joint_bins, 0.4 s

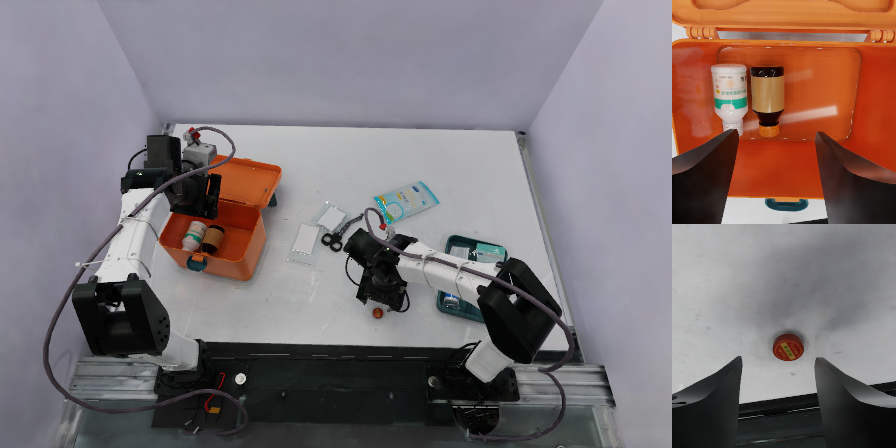R joints 49 92 58 -50 9 64, 177 -99 41, 17 -4 -98, -27 -96 -1, 50. L joints 5 86 78 -51 9 14, 347 318 178, 52 -10 -85, -19 -98 0, 56. Camera -165 0 978, 51 1 -86, 2 -100 0

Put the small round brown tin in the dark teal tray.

129 132 122 137 128 129 149 128 128 128 128 128 128 165
